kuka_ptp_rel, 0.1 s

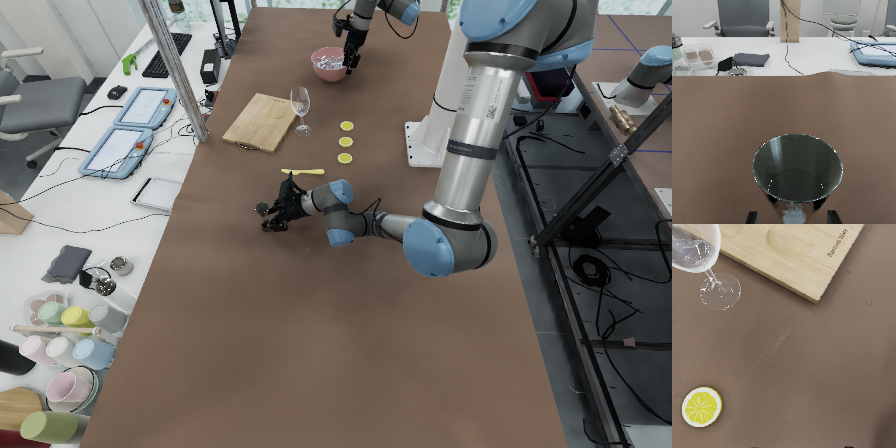R joints 29 -78 126 -89 97 56, 382 -244 191, 25 6 -97, 24 -97 0, 60. L joints -36 -104 -73 -160 -61 -62, 638 439 53, 85 -1 -53, -1 -100 0, 51. Camera 373 1104 1015, 2 -56 -83, -100 -4 0

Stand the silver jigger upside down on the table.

R: GRIP(60.2)
L: GRIP(51.6)
